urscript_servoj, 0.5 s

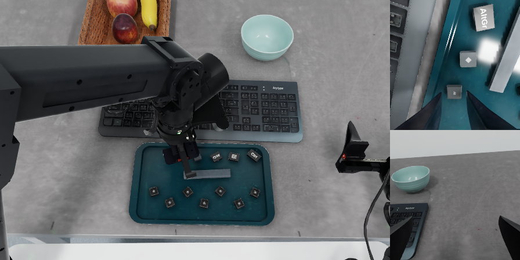R joints 1 1 0 -11 1 4, 239 -304 127, 97 0 -24, -2 -100 -7, 88. L joints -48 114 80 -55 -1 27, 247 39 32, 0 1 -100, -96 -27 0, 22. Camera -33 5 623, 48 0 -87, -1 -100 0
servoj([0.0156, 0.0203, -0.0007, -0.1943, 0.0134, 0.0717]) # right
rq_move(0) # right
servoj([-0.8390, 1.9894, 1.3951, -0.9660, -0.0195, 0.4747]) # left
rq_move(191) # left

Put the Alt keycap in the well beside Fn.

servoj([-0.8389, 2.0019, 1.3796, -0.9376, -0.0188, 0.4747]) # left
rq_move(188) # left
